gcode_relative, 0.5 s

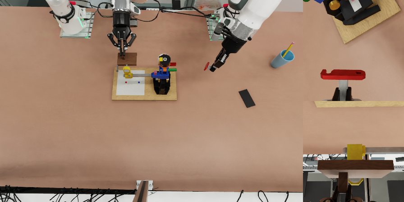R 389 -112 289, 87 1 -49, 0 100 2, 12. L 443 313 259, 31 -29 -91, -81 41 -41, 12. Camera 840 27 936, -32 0 -95, -1 100 0

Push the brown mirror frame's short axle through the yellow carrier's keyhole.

T1 G91 G1 X0.1 Y0.3 Z0.1 A0.0 B0.0 C0.0 S0.4
T2 G91 G1 X0.9 Y-14.9 Z16.6 A3.6 B-6.3 C-18.5 S0.2
